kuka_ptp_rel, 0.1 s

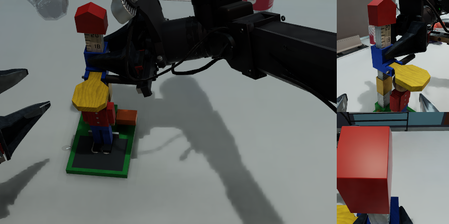R joints 30 130 102 -2 -56 -27, 439 103 169, 0 96 -27, 100 -1 -1, 26. L joints 3 94 25 68 54 3, 363 186 166, 63 -77 -4, -77 -64 1, 68. Camera -31 -29 623, 63 5 -77, 7 -100 0

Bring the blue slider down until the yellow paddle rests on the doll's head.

R: PTP_REL {A1 0.04, A2 -0.15, A3 -0.12, A4 0.30, A5 0.03, A6 -0.14}
R: GRIP(40.0)
L: GRIP(69.3)
